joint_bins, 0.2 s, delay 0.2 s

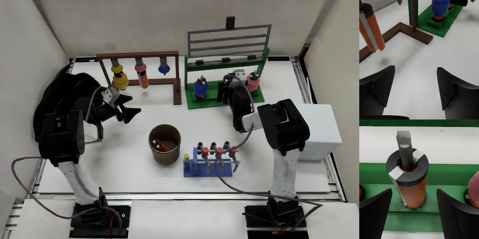R joints 16 120 54 55 8 2, 523 -178 71, 97 13 -19, 13 -99 -1, 68. L joints 8 110 39 67 63 3, 413 214 116, 58 -82 -3, -82 -58 0, 68. Camera -178 14 954, 52 1 -85, 0 -100 -2

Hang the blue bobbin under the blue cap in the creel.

128 121 120 129 130 128 206 116 138 137 133 125 125 245
